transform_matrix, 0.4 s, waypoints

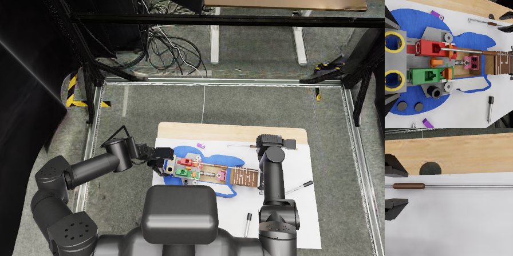R 470 -363 53, 19 0 -98, -98 4 -19, 34. L 349 68 124, -7 -61 -79, -99 11 0, 88. Camera 59 -16 1364, 36 -1 -93, 3 -100 2
right matrix: -0.035 -0.982 0.186 0.470 -0.999 0.035 0.000 -0.363 -0.007 -0.186 -0.983 0.053; gripper: 0.034
left matrix: -0.092 -0.993 -0.068 0.349 -0.788 0.115 -0.605 0.068 0.609 -0.002 -0.793 0.124; gripper: 0.088

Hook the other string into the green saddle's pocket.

right matrix: -0.033 -0.983 0.179 0.483 -0.999 0.034 0.002 -0.360 -0.008 -0.178 -0.984 0.017; gripper: 0.022
left gripper: 0.047
